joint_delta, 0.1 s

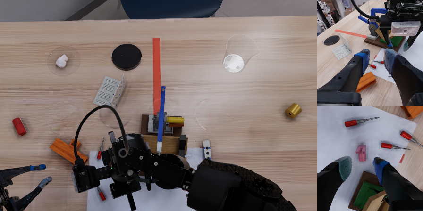R joints 41 -4 -79 59 26 42 -56, 221 96 63, -7 25 -96, 96 29 1, 29. L joints -7 -64 58 55 -12 -25 -78, 220 222 166, 48 -87 -13, -88 -46 -15, 19. Camera 125 2 814, 33 -1 -94, -3 -100 0

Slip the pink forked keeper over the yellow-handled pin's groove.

R492490490475481496521501 L500500500500500500500501
